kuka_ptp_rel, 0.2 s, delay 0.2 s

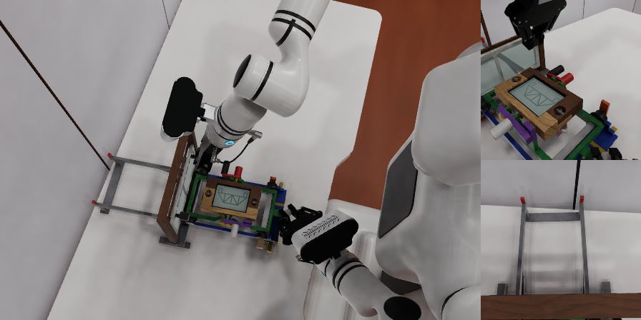R joints 81 94 29 81 61 -68 -98, 397 -41 123, 34 3 -94, 9 -100 0, 15. L joints -42 -103 22 -116 37 79 74, 207 4 73, 55 -53 -64, -69 -72 0, 13. Camera 227 260 949, 11 -36 -93, -96 -29 0

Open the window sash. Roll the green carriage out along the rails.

R: PTP_REL {A1 -0.42, A2 -0.30, A3 0.18, A4 0.23, A5 0.04, A6 0.29, A7 -0.27}
R: GRIP(6.9)
L: GRIP(5.5)
